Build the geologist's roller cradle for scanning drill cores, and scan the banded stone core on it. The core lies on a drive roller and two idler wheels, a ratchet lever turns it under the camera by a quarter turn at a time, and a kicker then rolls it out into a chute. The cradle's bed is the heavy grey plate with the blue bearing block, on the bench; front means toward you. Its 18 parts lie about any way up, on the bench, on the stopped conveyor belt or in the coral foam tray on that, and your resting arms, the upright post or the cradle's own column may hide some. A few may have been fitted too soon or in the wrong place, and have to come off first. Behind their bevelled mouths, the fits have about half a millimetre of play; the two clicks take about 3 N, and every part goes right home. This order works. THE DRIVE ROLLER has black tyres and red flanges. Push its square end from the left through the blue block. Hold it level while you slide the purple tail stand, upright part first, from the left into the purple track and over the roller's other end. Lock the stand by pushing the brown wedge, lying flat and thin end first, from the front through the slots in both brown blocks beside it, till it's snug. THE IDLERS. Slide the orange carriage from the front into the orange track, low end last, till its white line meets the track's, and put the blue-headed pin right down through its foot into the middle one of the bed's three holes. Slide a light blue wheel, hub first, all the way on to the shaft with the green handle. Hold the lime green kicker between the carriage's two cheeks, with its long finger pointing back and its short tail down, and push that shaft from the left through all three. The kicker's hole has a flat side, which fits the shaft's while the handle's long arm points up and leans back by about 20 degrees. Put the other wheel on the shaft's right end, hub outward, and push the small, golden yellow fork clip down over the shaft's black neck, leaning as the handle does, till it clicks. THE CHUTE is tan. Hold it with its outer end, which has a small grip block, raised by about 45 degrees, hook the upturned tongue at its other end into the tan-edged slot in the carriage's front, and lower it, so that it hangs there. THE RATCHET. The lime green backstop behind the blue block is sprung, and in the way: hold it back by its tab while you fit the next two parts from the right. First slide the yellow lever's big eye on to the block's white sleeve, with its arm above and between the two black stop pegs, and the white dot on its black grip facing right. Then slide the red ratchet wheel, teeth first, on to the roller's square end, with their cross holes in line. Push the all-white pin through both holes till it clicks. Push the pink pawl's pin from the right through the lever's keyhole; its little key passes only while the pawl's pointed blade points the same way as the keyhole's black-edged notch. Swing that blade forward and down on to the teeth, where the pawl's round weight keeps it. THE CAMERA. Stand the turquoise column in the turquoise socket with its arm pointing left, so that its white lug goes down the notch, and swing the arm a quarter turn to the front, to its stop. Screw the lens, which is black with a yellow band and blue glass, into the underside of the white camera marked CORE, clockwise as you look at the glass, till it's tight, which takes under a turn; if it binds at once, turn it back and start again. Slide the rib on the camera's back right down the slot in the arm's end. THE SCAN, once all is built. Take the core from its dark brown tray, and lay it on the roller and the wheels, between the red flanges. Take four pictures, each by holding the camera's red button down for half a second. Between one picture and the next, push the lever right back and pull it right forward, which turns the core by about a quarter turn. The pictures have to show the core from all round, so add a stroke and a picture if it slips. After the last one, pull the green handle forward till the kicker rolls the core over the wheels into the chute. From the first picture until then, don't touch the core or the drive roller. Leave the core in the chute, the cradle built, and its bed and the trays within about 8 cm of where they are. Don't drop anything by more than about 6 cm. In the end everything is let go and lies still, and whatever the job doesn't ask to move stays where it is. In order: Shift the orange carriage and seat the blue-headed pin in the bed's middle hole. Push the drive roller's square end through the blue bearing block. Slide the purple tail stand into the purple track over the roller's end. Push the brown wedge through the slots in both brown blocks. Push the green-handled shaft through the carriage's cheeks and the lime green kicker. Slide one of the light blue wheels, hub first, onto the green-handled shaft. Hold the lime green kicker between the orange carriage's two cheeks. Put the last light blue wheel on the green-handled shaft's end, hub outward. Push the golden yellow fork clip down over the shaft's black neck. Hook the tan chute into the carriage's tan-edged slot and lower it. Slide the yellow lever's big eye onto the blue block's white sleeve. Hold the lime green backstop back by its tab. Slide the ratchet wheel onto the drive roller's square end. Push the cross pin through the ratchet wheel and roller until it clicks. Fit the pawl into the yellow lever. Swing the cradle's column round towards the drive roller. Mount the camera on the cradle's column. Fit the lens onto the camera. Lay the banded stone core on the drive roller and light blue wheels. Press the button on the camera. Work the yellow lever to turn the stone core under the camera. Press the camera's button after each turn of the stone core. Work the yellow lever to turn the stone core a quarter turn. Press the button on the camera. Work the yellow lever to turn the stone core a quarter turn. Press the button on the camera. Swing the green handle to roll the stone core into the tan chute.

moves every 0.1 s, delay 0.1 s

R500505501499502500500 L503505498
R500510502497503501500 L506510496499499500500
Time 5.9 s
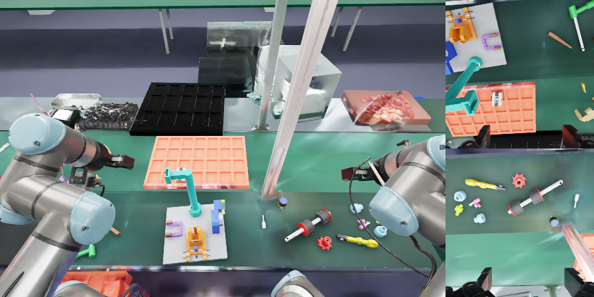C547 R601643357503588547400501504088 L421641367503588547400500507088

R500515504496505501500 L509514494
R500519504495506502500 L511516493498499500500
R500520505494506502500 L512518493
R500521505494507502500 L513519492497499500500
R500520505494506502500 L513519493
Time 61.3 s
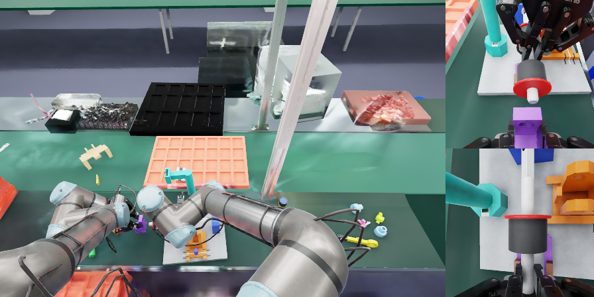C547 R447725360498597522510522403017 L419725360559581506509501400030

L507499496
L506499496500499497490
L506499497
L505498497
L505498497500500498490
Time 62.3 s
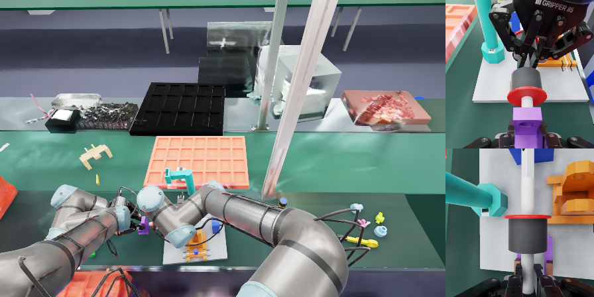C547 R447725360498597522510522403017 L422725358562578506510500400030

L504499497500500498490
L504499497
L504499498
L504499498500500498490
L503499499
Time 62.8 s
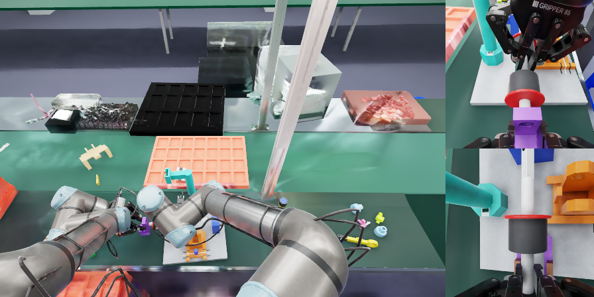C547 R447725360498597522510522403017 L423725358563577506510500400030

L502499499
hold
hold
hold
hold
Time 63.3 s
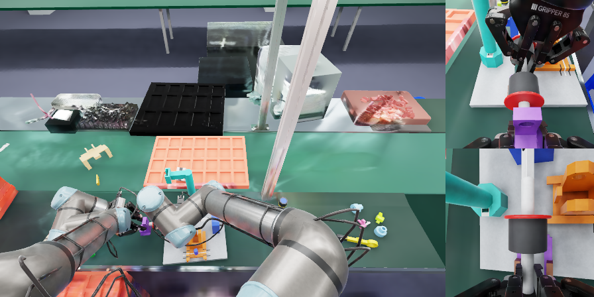C547 R447725360498598522510522403017 L424725357564576506510500400030

R502499499
R503498498499500501490
R504498498
R505498499
R505498500
R504499500
R504499500
R504499500
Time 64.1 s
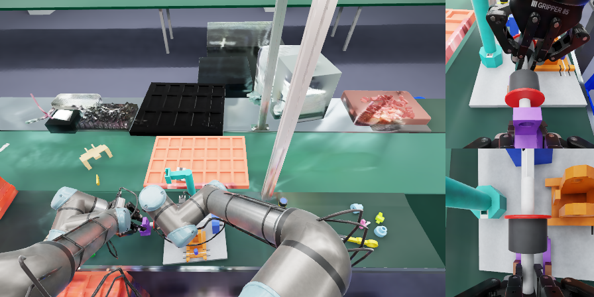C547 R448724360497598521509521403017 L424725357564576506510500400030

R504499500
R504499500
R504499501
R504499501
R504500501
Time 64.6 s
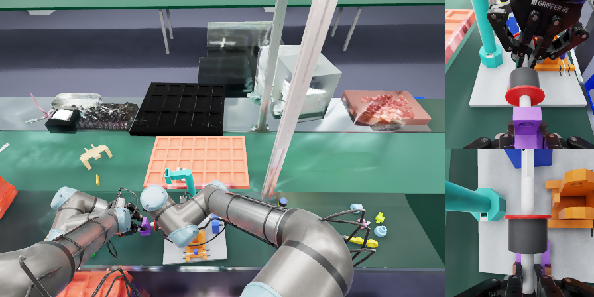C547 R449724360497598521509521403017 L424725357564576506510500400030

R503500500
R503500500
R502499500
hold
hold
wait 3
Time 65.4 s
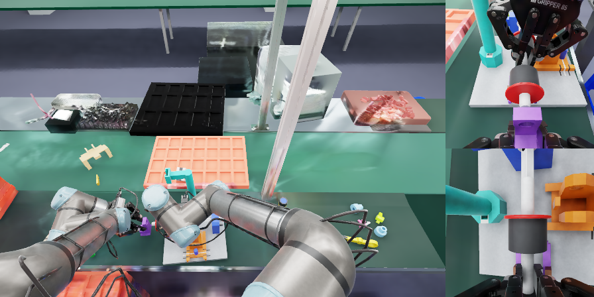C547 R450724360497598521509522403017 L424725357564576506510500400030

hold
R502501500
R505501500498500500490
R509501501
R513501501
R516501501
R518501501
R519501501
R519500501
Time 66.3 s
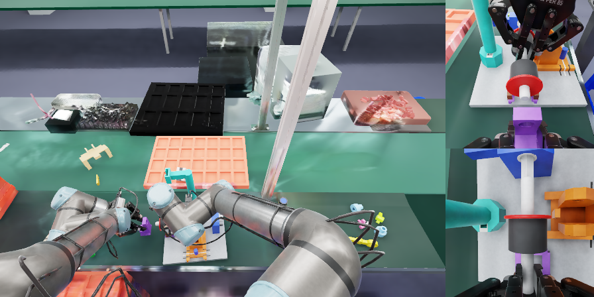C547 R455724360497598520509520402017 L424725357564576506510500400030

R519500501
R519500501
R514500501
R514500501
R513500501
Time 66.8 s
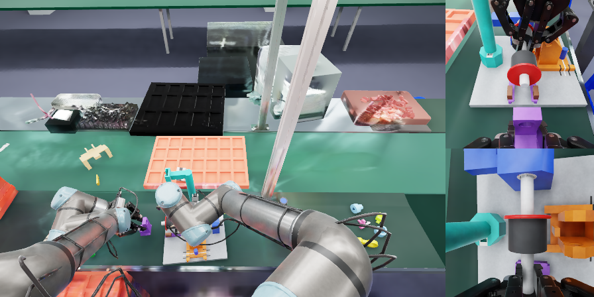C547 R460724361497598520509520402017 L424725357564576506510500400030

R512500501
R512500501
R512500501
R511500501
R509500501
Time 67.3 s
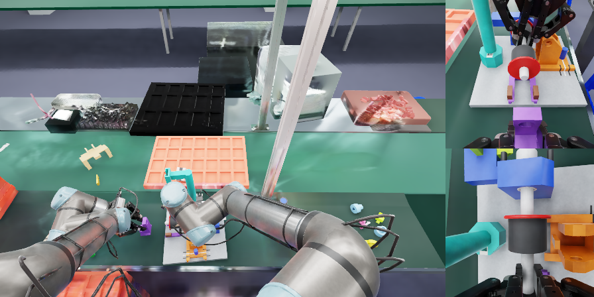C547 R464724361497598520509520402017 L424725357564576506510500400030

R508500501
R508500501
R508500500
R508500500
R507500500
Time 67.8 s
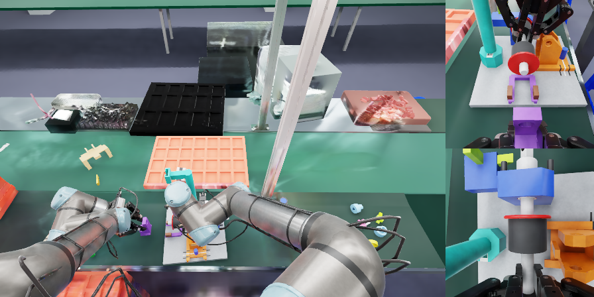C547 R466724361497598520509520402017 L424725357564576506510500400030

R505501500
R505501500
R505501500
R505501500
R505501500
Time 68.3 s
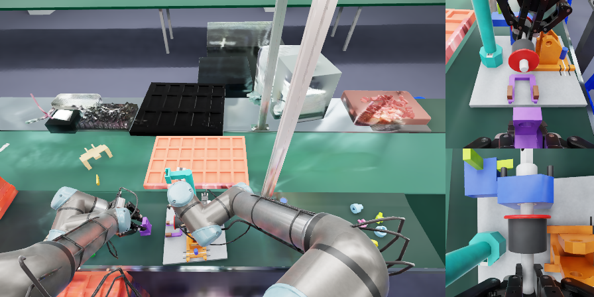C547 R468724361497598520509520402017 L424725357564576506510500400030

R504500500
R504500500
R504500501
R504501500
R505501501
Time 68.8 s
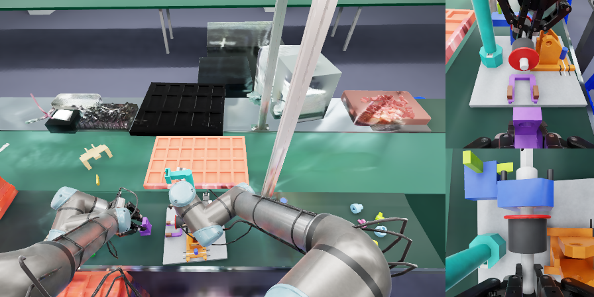C547 R469724361497598520510520402017 L424725357564576506510500400030

R506501501
R507501501
R508501501
R508501501
R505500500
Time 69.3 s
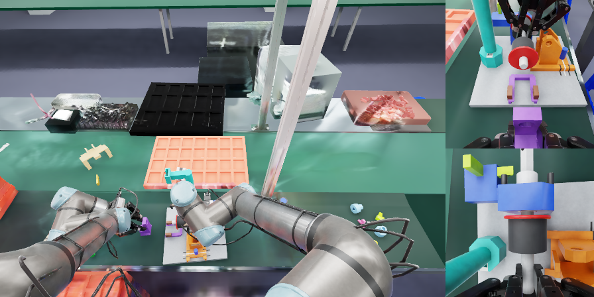C547 R470724362497598520509520402017 L424725357564576506510500400030

R503500500
hold
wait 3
L506503500
L511506501501500501490
L512506501
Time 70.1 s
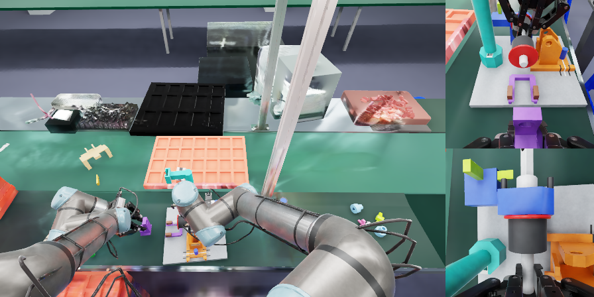C547 R471724362497598520509520402017 L424725358564576506510500400030

L515508501
L517509501
L515508500
L517509500500499501490
L517509500
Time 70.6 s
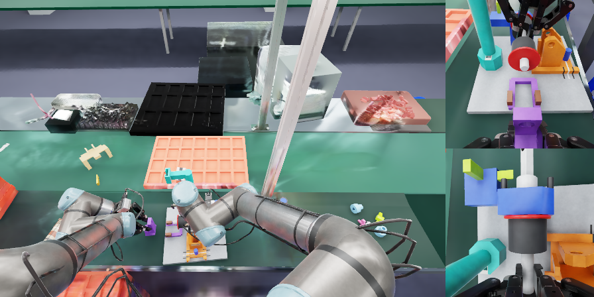C547 R471724362497598520509520402017 L429727358563577507510501400030

L514507500
L513506501
L513505501
L513504501
L514504500
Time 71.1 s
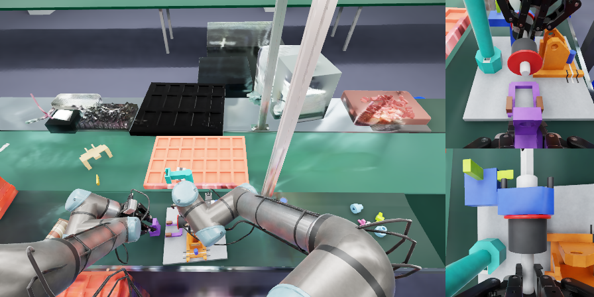C547 R471724362497598520509520402017 L433729359563577507510501401030

L513503500
L513503500
L511503500
L510502500
L508502500
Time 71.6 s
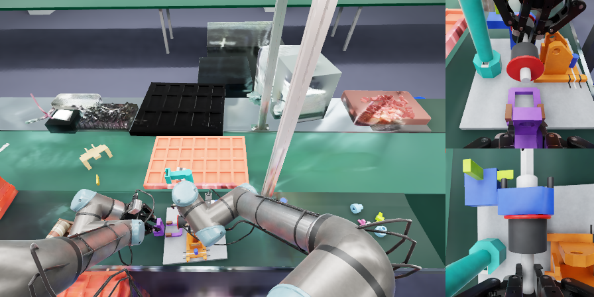C547 R471724362497598520509520402017 L437730359563577507510501401030

L507502500
L506502500
L506502500
L506501500
L506501500
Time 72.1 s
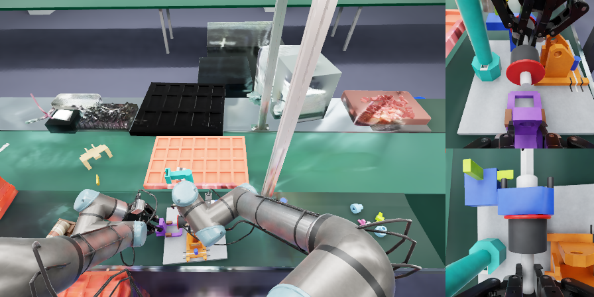C547 R471724362497598520509520402017 L439730359563577507511501401030

L506501500
L506501500
L505500500
L505500500
L504500500
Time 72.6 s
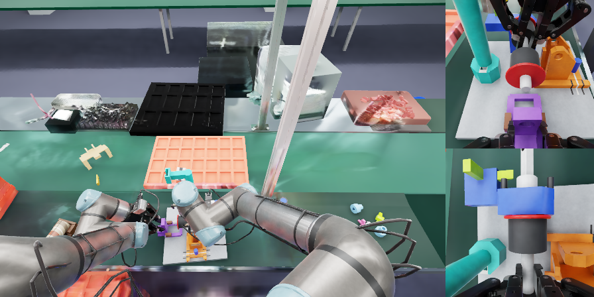C547 R471724362497598520509520402017 L441730359563578507511501401030

L504500500
L504500500
L504500500
L504500501
L505500501
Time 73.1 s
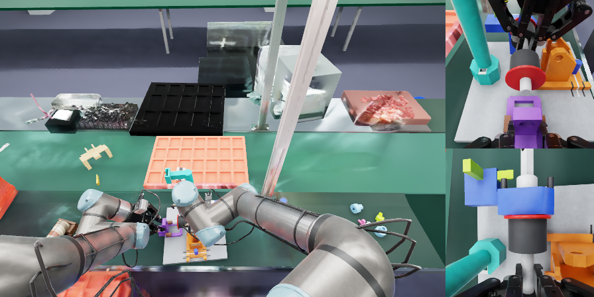C547 R471724362497598520509520402017 L442730359563578507511501401030

L505500501
L505500500
L505500500
L504500500
L504500500
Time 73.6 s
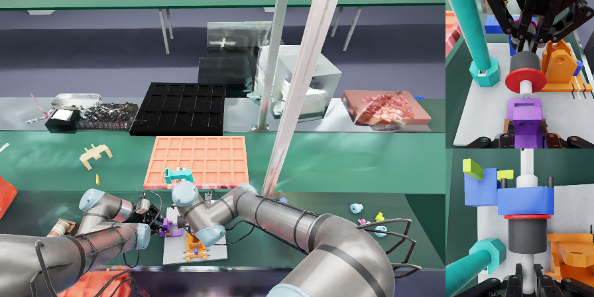C547 R471724362497598520509520402017 L443730359563578507511501401030

L503500500
L502500500
hold
hold
hold
L501500500501500500514
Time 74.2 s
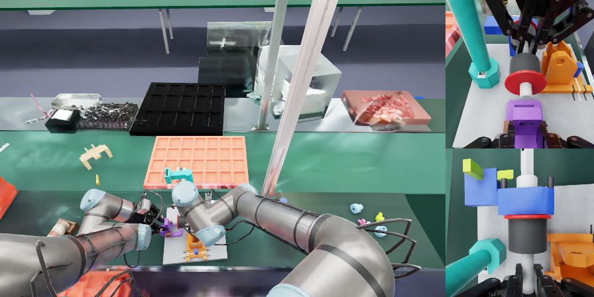C547 R471724362497598520509520402017 L443730359563578507511501401030

L501500500501500500509
L501500500501500500509
L500500500500500500509
L500501500500500500506
hold
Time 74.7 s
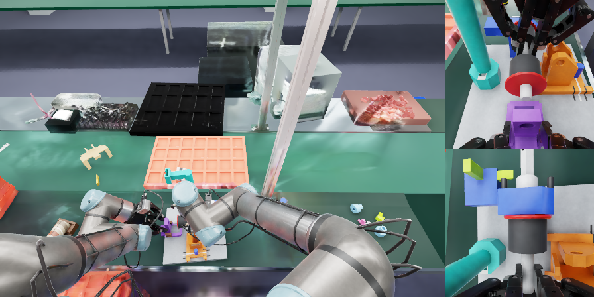C547 R471724362497598520509520402017 L444730359563577508511502401039

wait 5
L493499500
L488498500
L482497499
L485497500
L483498500500500502500
L482499500500500504500
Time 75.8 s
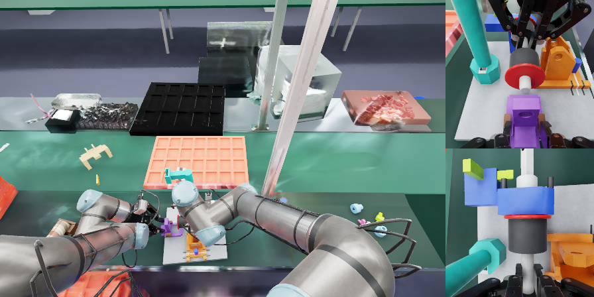C547 R471724362497598520509520402017 L440730359563578508511501401039

L480500499500500505500
L479505499499500511462
L480510499498501515462
L483511499498501516462
L488515500498501514490
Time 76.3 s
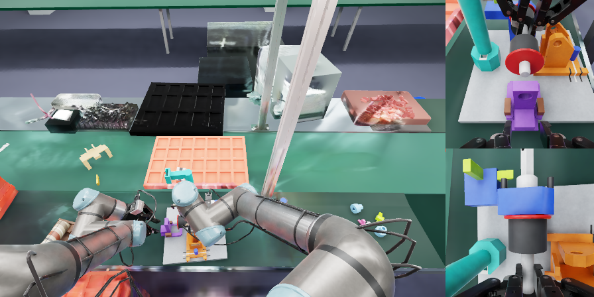C547 R471724362497598520509520402017 L434732358555583506510501401025

L493517500498500511476
L497519501499500507492
L499520501499500504500
L500516500
L504511500
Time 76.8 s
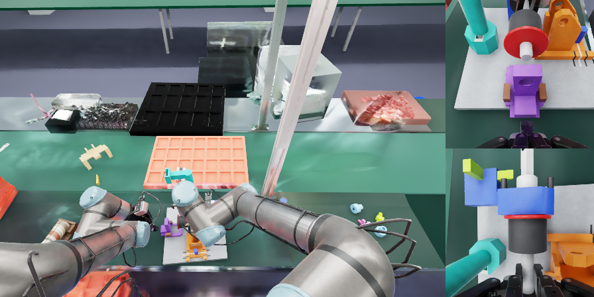C547 R471724362497598520509520402017 L432737358547588504510500400001

L507507500
L510504501
L512502501
L513501501
L513500501
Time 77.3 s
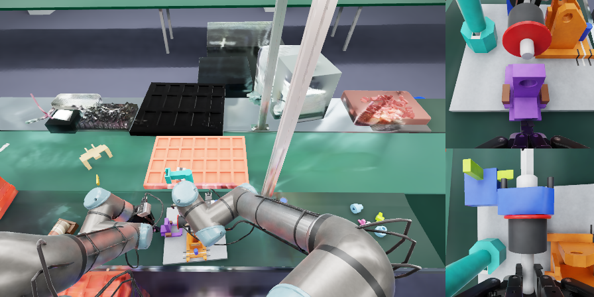C547 R471724362497598520509520402017 L434739358547588504510499400001

L511500501
L510500500
L509500500
L507500500
L508500500
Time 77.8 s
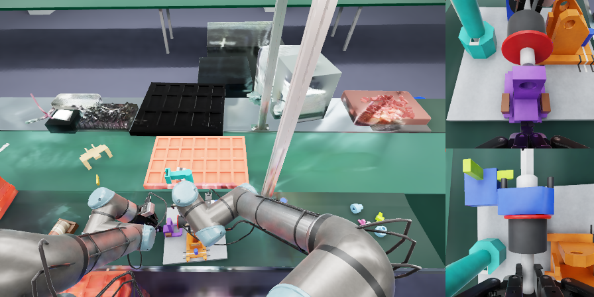C547 R471724362497598520509520402017 L437739359547588504510499400001

L508500501
L506500501
L506500501
L506500500
L506500500
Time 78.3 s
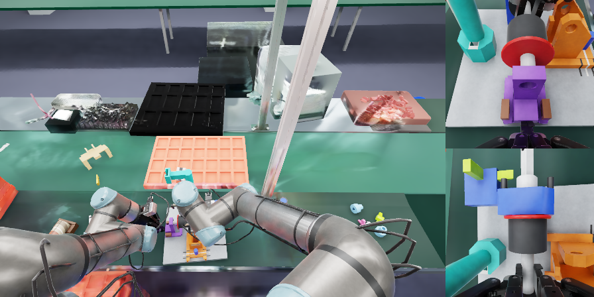C547 R471724362497598520509520402017 L439739359547588504510499400001

L506499500
L506499500
L505499500
L505499501
L505499501
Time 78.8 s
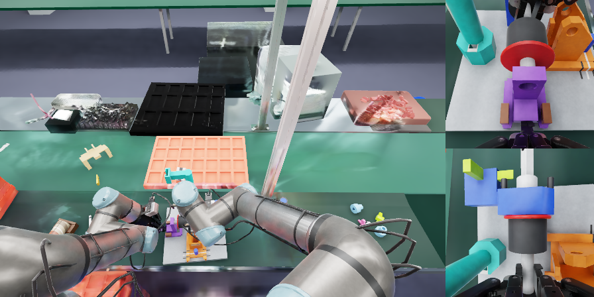C547 R471724362497598520509520402017 L440739359546588504510499401001

L506499501
L506499501
L507499501
L506499500
L506499500
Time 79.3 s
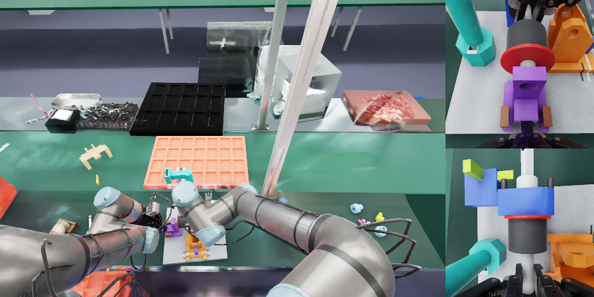C547 R471724362497598520509520402017 L442739359546589504510499401001

L506499500
L506499500
L506499500
L506499500
L505499500
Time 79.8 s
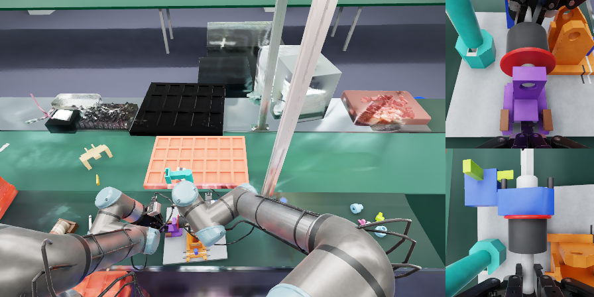C547 R471724362497598520509520402017 L442739359546589504510499401001

L504499500
L503499500
L503499500
L502499500
L502499500
L502499500
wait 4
R500500500500500500514
R500500500500500500512
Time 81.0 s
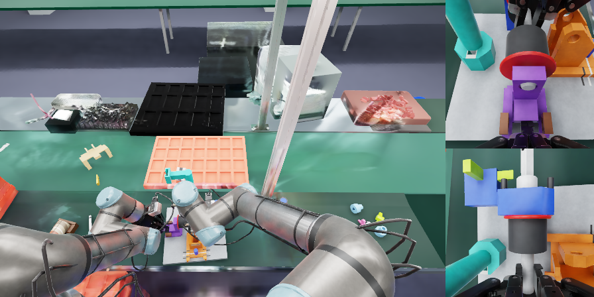C547 R471724362497598520509520402017 L443739359547588504510499400001

R500500500500500500512
R500500500500500500512
hold
hold
hold
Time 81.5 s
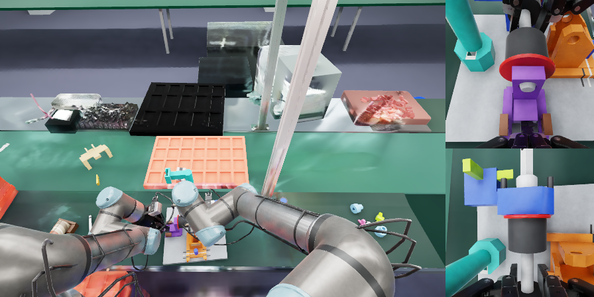C547 R471724362497598520509520402028 L443739359547588504510499400001

R500494499 L496496500
R500488498 L493492500
R500483496 L490488500
R500479496 L488486500
R500482496 L490488500
R505483496500502500500 L490489500500498500500
R509484495500504500500 L490490500499497501500
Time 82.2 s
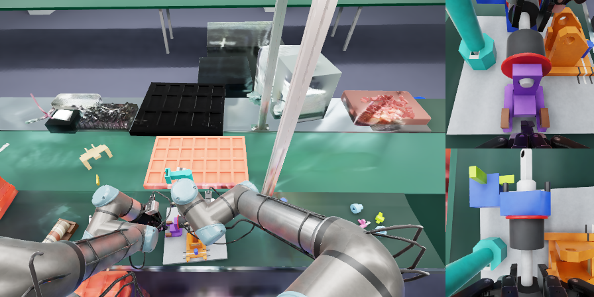C547 R471719361497598520509520402028 L441736359547588504510499400001

R513484495500505500500 L489491500498495501500
R516484494500507499500 L488491500497494501500
R518485494499507499500 L487491500497493501500
R515489495499506499500 L490493500497495501500
R517493495499507499532 L491494500497495501500
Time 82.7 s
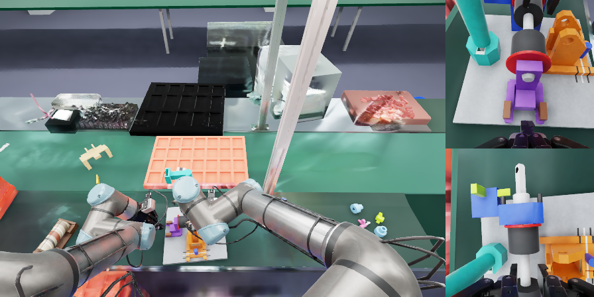C547 R475714359499598520504520402028 L438733359546589504515497401001

R519496496500508499532 L492496500497494501500
R521498496500509499532 L492496500497493501500
R523499496500510500532 L492497500496493501500
R525500496500511500518 L492497500496492501500
R525501495500511500500 L492497500496492502500
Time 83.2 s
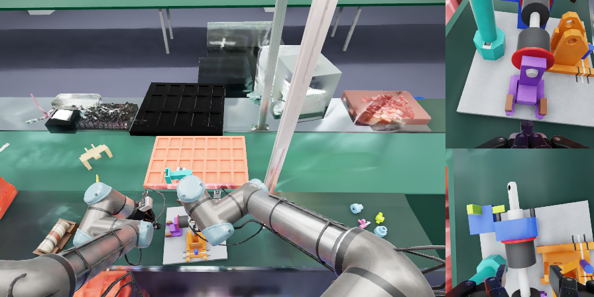C547 R481713359501598520495520402060 L435732358545589504521494403001

R521501496500509499500 L494498500497494501500
R521501496500509499500 L494498500497494502500
R522501496500509499500 L494499500497493501500
R523501496500510499500 L494499500496493502500
R525501496500511499500 L494499500496492501500
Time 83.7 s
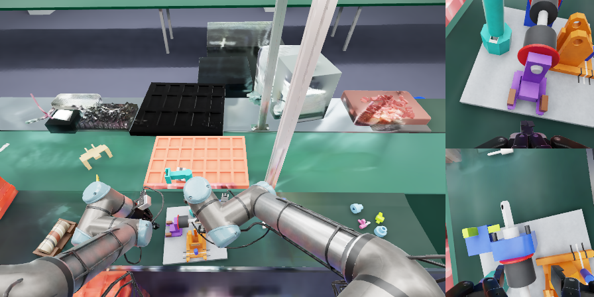C547 R488713358504598520485520403061 L434731358543590504529490405001

R525501496500511499500 L493499500496492502500
R526501496500511499500 L493499500496492502500
R521501496500509500500 L494499500497493501500
R521501496500509500500 L495500500497493501500
R521501496500509500500 L495500500497493501500
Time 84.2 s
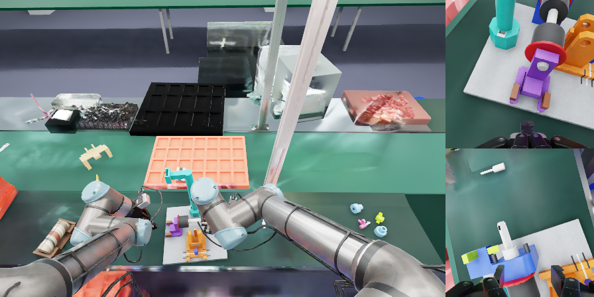C547 R494713357506598520476521405061 L432731358542591504536487407001

R523501496500510499500 L494500500497492501500
R524501496500510499500 L494499500496492502500
R525501495501511499500 L493499500496492502500
R526501495501511499500 L493499500496492502500
R521501496501509499500 L495499500497493501500
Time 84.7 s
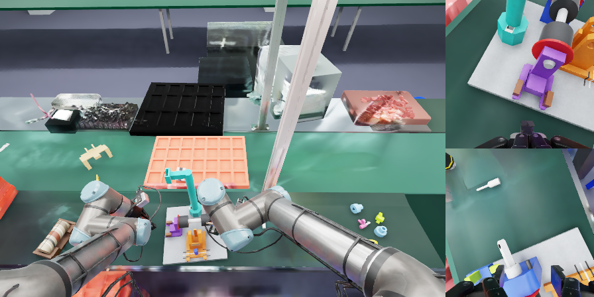C547 R501713356509598519466521408061 L430731358540592503543484411001

R521501496501509499500 L495499500497493501500
R522501497501509499500 L495500500497492501500
R523501497501510499500 L494500500497492501500
R525501496501511499500 L494500500496492502500
R525501496501511499500 L493499499496492502500
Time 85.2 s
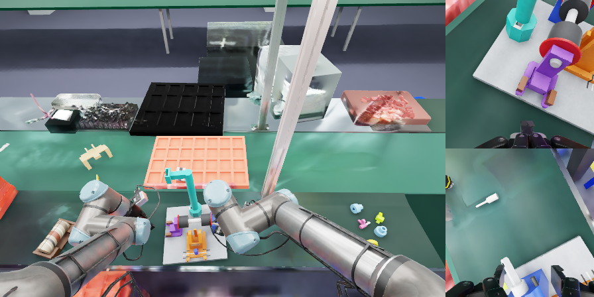C547 R508714355512597520456523413061 L429731358539592503551482416001

R525501496501511499500 L493499499496491502500
R520501497500509500500 L494499500497493501500
R521502497500509500500 L494499500497493501533
R521502497501509500500 L494499500497493501533
R523502498501510499500 L494499500497492502533
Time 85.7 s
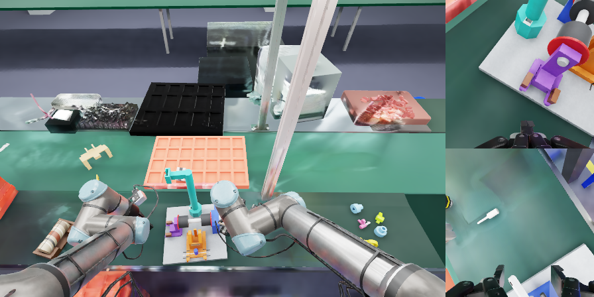C547 R515714355514597519448524418061 L427731358537593503557479421008

R524502498501511499500 L494500500497491502533
R525501498502511499500 L494500500497491502519
R525501498502511499500 L494500500497491502500
R526502498502511499500 L494500499496491502500
R526502499502512499500 L493500499496491502500
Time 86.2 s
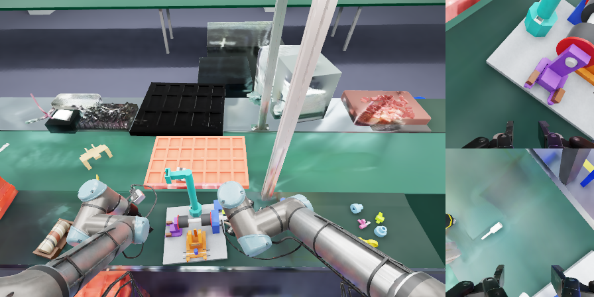C547 R522714355518597519439526425061 L426731357535594503565478427034

R526502499502512499500 L493499499496491502500
R526502499502512499500 L493499500497491501500
R526502499502512499500 L493499500497491501500
R525502499502511499500 L493499500497491501500
R524502500502511499500 L493499500497491502500
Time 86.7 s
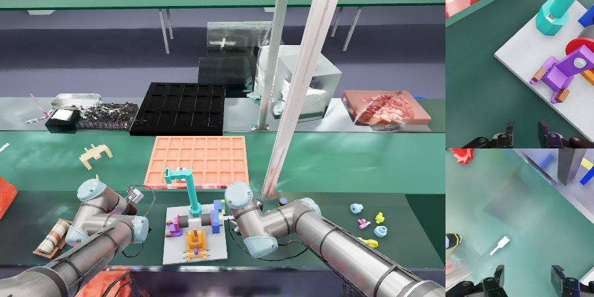C547 R529714355521596519432528433061 L424731357534594503571477433034

R524502500502511499500 L493499500497491502500
R525502500502511499500 L493499500497491502500
R525502500503512499500 L493499500496490502500
R526502500503512499500 L493500500496490502500
R524502500503511499500 L493500500497491502500
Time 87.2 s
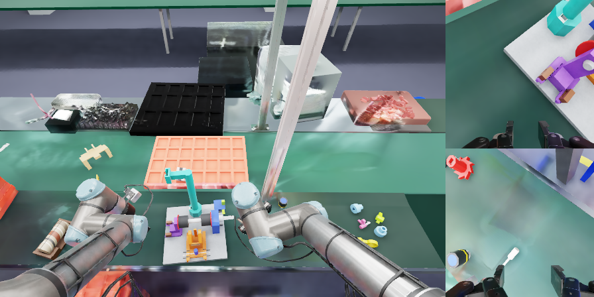C547 R536715355524595519425530442061 L422731357532595503577476441034

R524502501503511499500 L493500500497491502500
R524502501503511499500 L493499500497491502500
R525503502503511499500 L493499500497491502500
R525503502503511499500 L493499500497490501500
R525503502503512499500 L493499500497490501500
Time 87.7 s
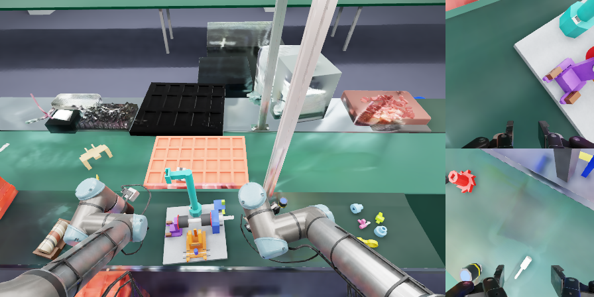C547 R544715356527594519418533453061 L420731357530595502583475451034

R524503501503511499500 L494499500497491501500
R524502501503511500500 L494499500497491502500
R524502502503511500500 L494499499497491502500
R524502502503511499500 L493499499497491502500
R525503502504511499500 L493499499497490502500
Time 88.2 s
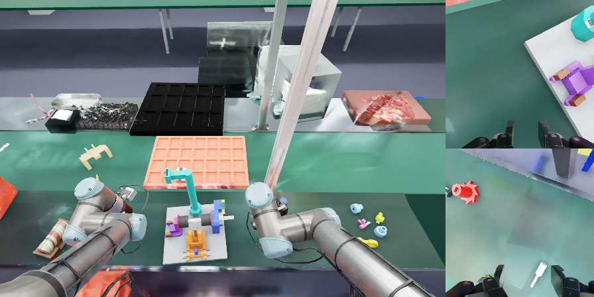C547 R551716357530594519414535464061 L418730357528596502588475460034

R525503502504511499500 L493499500497490502500
R523503502503511499500 L493500500497491502500
R523503503503511499500 L493500500498491502500
R523503503504511499500 L493500500498491502500
R524503503504511499500 L493499500498491502500
